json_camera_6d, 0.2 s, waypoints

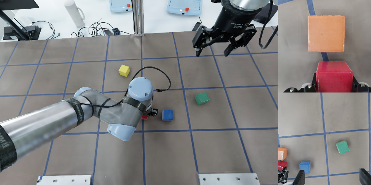R 245 -129 434, 7 42 91, 100 1 -8, 87. L 22 113 671, 5 41 91, 97 19 -14, 50. Camera 694, -5 -41 -91
{"right": {"position": [0.245, -0.129, 0.434], "rotation": [0.046, -0.909, 0.413, 0.997, 0.013, -0.083], "gripper": 0.087}, "left": {"position": [0.022, 0.113, 0.671], "rotation": [0.233, -0.890, 0.392, 0.971, 0.191, -0.142], "gripper": 0.050}}

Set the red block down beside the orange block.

{"right": {"position": [0.245, -0.129, 0.434], "rotation": [0.046, -0.909, 0.413, 0.997, 0.013, -0.083], "gripper": 0.088}, "left": {"position": [0.022, 0.116, 0.674], "rotation": [0.233, -0.889, 0.394, 0.971, 0.192, -0.142], "gripper": 0.009}}
